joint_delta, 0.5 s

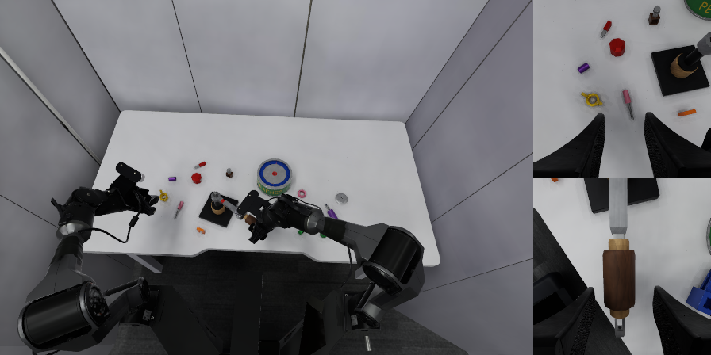R joints 53 97 -59 1 38 -6, 220 -14 106, 19 26 -95, 85 -53 2, 48. L joints 24 67 -39 -40 49 76, 269 307 176, 50 -29 -82, -50 -87 1, 32. Camera -89 -22 936, 50 -1 -87, 2 -100 2

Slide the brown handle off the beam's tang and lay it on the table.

R503512501501484501501 L500500500500500500499
